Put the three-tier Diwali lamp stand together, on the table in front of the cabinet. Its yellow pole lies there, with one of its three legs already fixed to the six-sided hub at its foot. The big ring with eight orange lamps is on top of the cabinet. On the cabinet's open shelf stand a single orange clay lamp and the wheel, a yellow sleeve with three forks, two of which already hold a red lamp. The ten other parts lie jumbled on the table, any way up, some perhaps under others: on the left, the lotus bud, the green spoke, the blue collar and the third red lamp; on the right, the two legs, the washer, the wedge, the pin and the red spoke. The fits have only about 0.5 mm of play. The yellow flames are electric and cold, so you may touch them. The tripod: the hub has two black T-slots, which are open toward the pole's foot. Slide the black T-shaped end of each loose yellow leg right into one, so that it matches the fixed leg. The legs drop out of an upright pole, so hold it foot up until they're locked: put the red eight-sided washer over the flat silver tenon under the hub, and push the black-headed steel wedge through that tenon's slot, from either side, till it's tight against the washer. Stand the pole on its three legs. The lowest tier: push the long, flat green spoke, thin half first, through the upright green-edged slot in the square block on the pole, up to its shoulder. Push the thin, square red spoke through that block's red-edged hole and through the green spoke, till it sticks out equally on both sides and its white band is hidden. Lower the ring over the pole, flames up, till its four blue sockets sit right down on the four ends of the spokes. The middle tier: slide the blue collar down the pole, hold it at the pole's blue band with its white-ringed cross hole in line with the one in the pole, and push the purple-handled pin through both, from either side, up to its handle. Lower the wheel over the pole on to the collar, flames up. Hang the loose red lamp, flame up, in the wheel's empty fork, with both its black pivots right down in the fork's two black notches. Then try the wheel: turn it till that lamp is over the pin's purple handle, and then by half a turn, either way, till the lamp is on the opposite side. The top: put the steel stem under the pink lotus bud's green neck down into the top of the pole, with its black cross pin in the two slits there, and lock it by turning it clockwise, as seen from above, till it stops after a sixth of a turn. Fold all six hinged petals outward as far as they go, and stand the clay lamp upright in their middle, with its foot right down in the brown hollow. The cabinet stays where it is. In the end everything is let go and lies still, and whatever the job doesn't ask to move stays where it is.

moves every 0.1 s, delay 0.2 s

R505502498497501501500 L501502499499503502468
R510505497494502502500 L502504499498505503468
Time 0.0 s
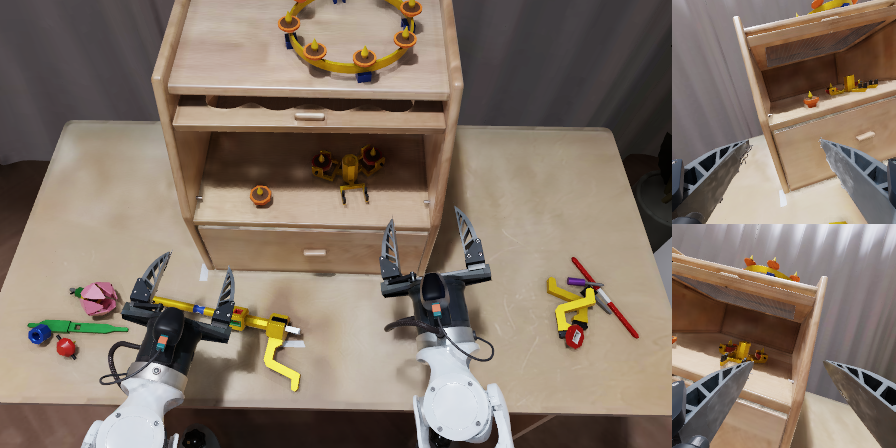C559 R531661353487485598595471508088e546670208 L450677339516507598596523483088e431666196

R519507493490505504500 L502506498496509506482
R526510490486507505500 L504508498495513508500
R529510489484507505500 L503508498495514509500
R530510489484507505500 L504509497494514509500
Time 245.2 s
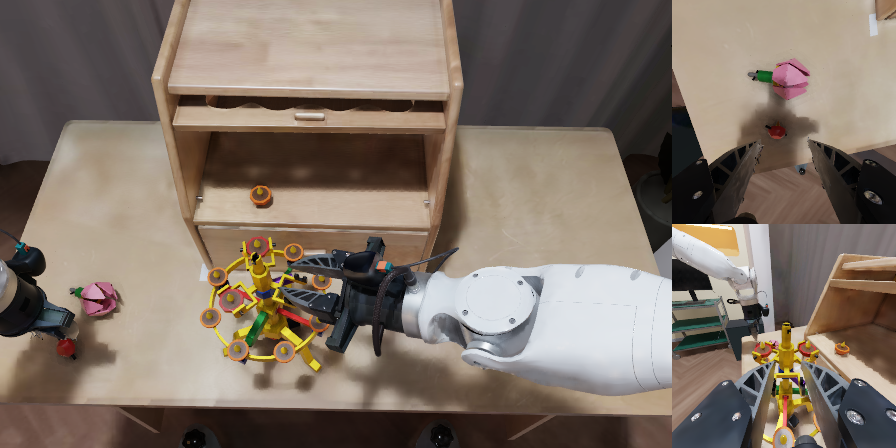C559 R483655323411533532534500594031e593580270 L391700319507600503597494478058e372598249

L495503500498502500500e505490511
L495504500497504500500e507487515
L490504500497504501500
L493503500
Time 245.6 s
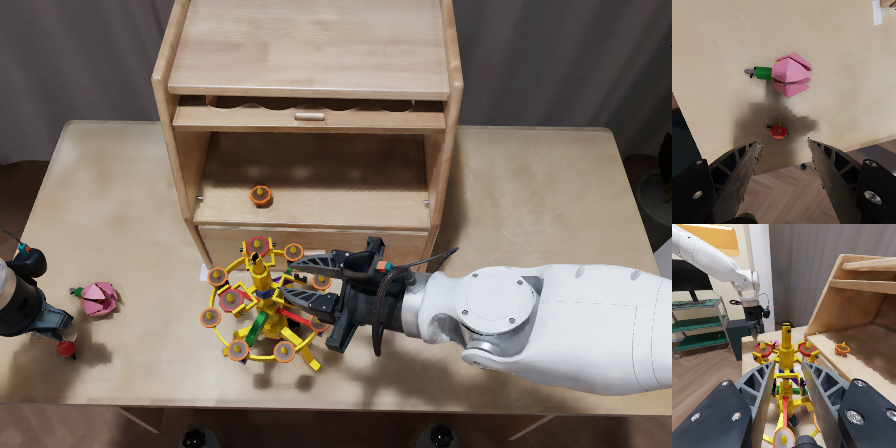C559 R482655323411533532534500594031e593580270 L390702318508600499596492474058e374596253

L497501500
Le503495504
Le503495505
hold
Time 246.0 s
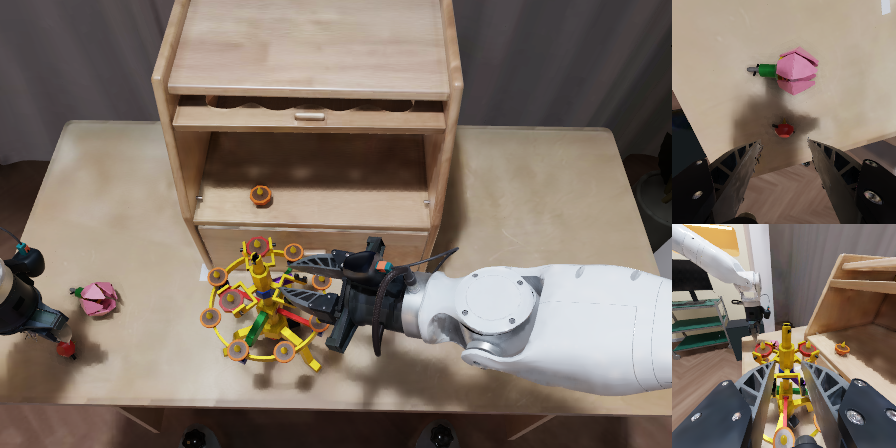C559 R482655323411533532533500594031e593580270 L388702318508600497596492472058e375594256

hold
hold
hold
hold
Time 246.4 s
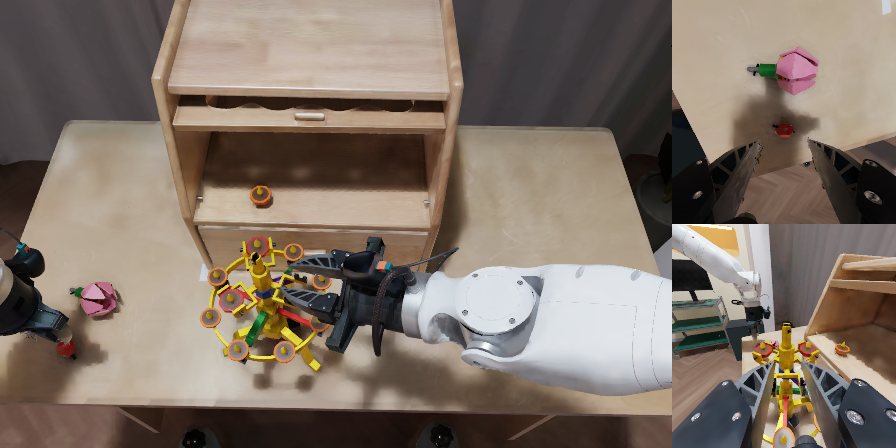C559 R482655323411533532533500594031e593580270 L388702318507600497596492472058e376593256

hold
hold
hold
hold
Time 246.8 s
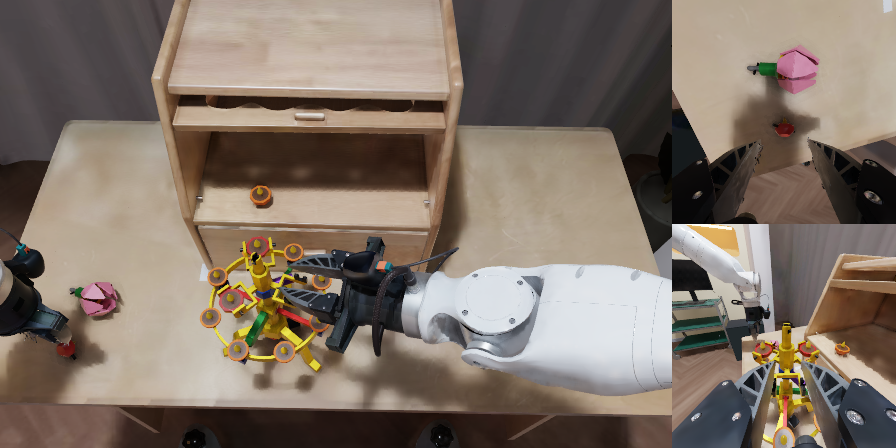C559 R482655323411533532533500594031e593580270 L388702318507600497596492472058e376593257

L500503500499500500488
L500507500499500500488
L499515499500500500494
L499520498e508499514
L499514498e508495514
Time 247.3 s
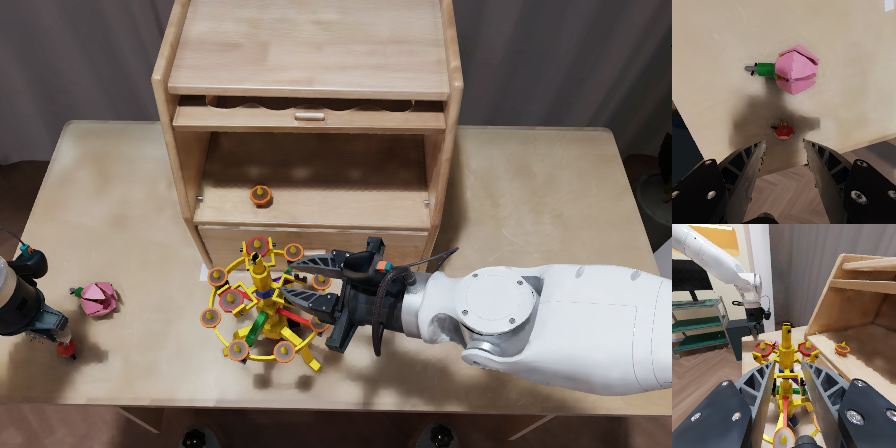C559 R482655323411533532533500594031e593580270 L388704318508600497596492472047e377593258

L496510498
L498511500
L498512498
L498507499
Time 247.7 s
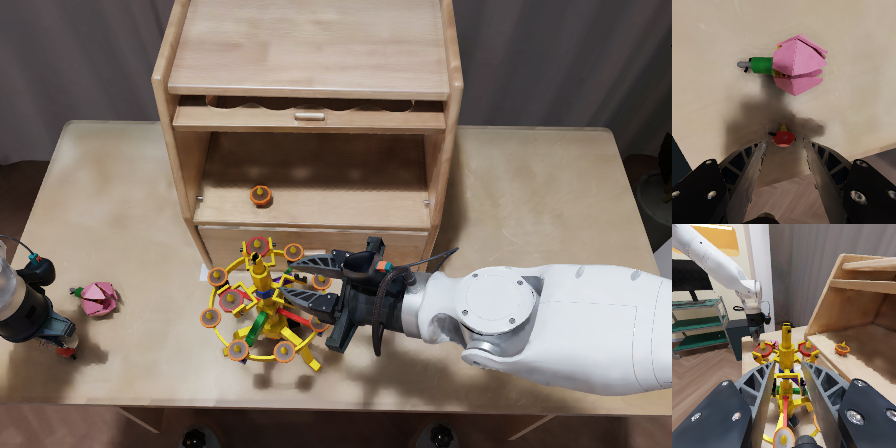C559 R482655323411533532533500594031e593580270 L389710318508600497596491472047e379593262

L499505500e506497509
L500506501e507496511
L497507499
L498506499
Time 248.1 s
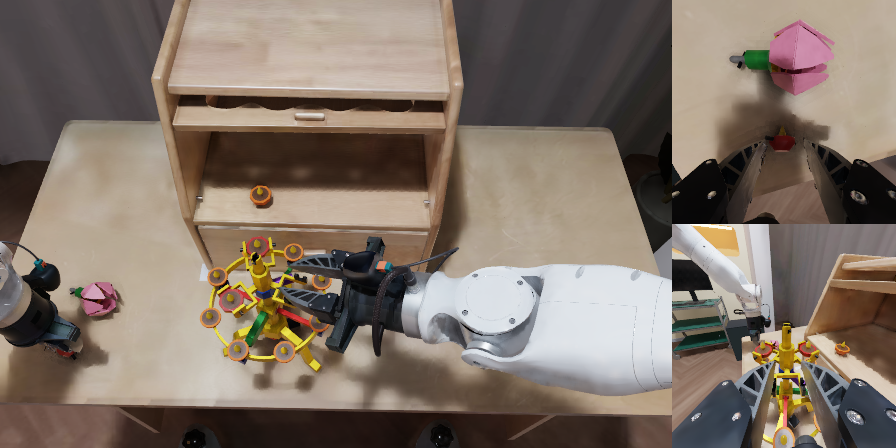C559 R482655323411533532533500594031e593580270 L389713318508600497596491472047e380593265

L499506499
L499505500
L499503500
Le503499504
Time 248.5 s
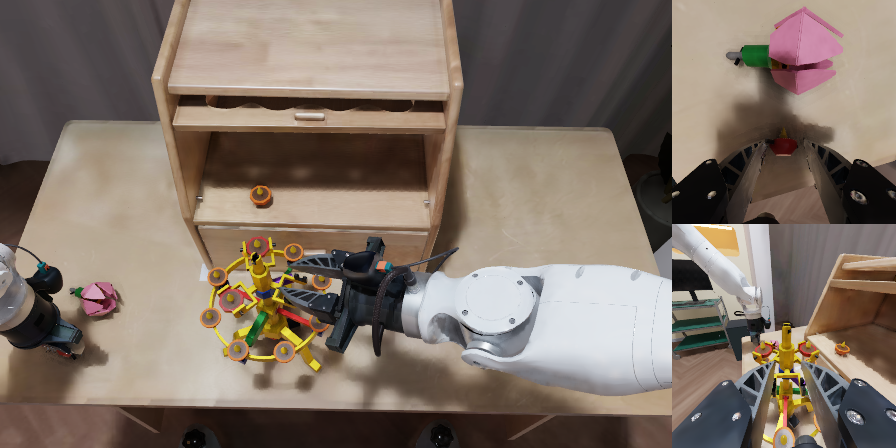C559 R482655323411533532533500594031e593580270 L389716318508600496596492472047e382593267

Le503498504
L498500500
hold
hold
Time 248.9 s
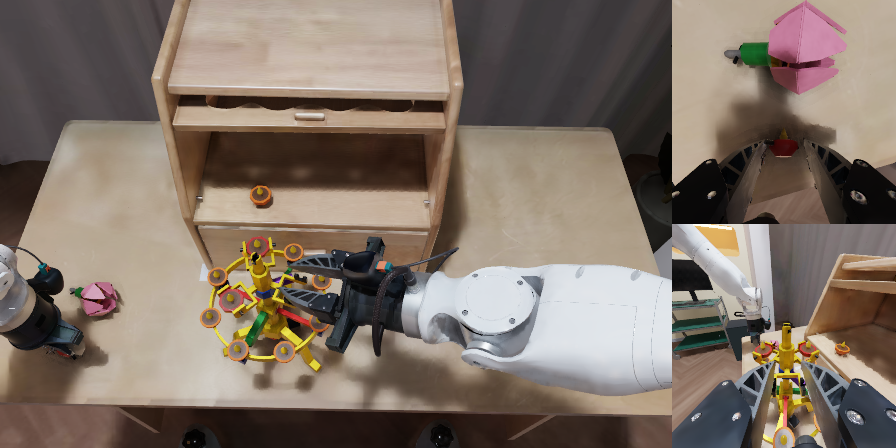C559 R482655323411533532533500594031e593580270 L389716318508600496596492472047e382593267

L499500500500500500460
L499500500499500500460
L500500500500500500469
L500501499500500500471
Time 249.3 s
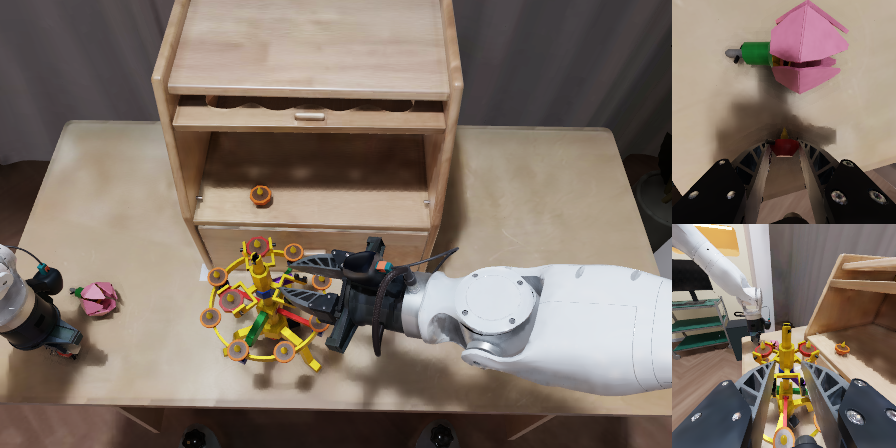C559 R482655323411533532533500594031e593580270 L389716318508600496596492472031e382593267

L500501499500500500471
L500500500500500500471
hold
hold
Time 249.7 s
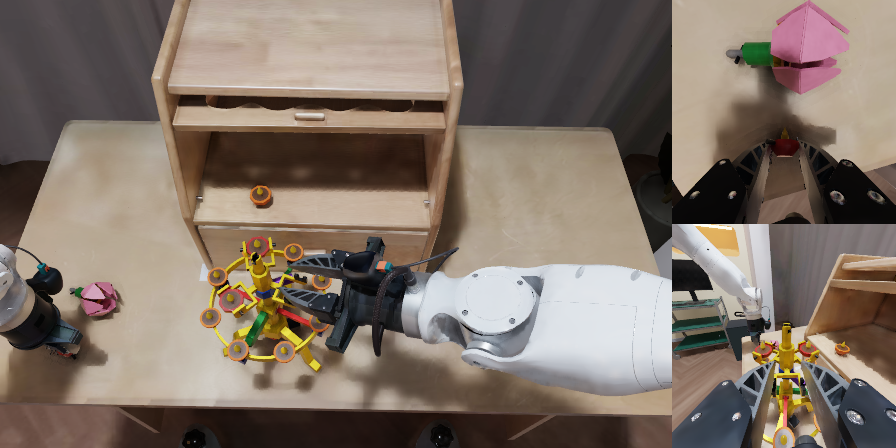C559 R482655323411533532533500594031e593580270 L389716318508600496596492472030e382593267

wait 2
L500495500
L500491500
L501486501501501499490
L502482500503502498490
L506487500508504495490
L510494499511506492490e486497475
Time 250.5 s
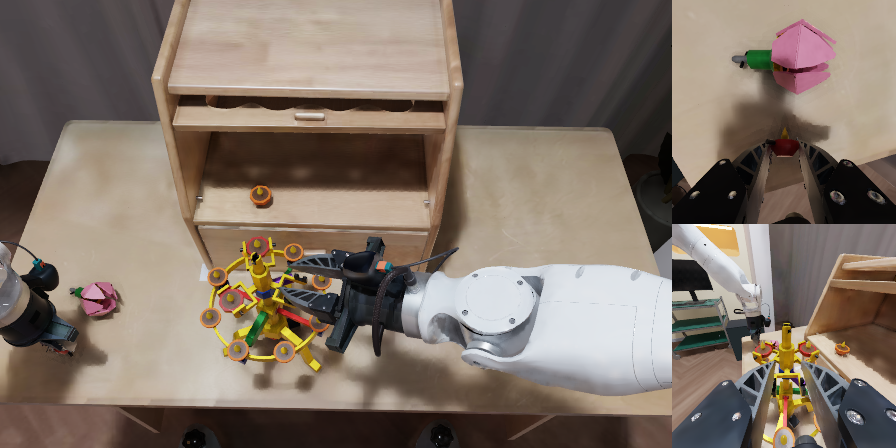C559 R482655323411533532533500594031e593580270 L389712318508600498595491471030e381591265

L512498497512506491490e485502473
L512499499514507491490
L513500498514507490490
L513499498514507490490
